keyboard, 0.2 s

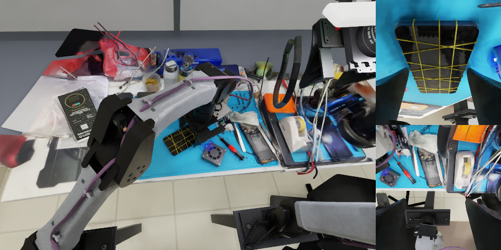R 305 247 251, -4 91 42, 99 -1 11, 87. L 39 527 247, -2 100 -2, 55 0 -84, 87. Camera 543, 5 88 47, 100 -6 0

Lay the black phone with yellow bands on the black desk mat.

L> x40
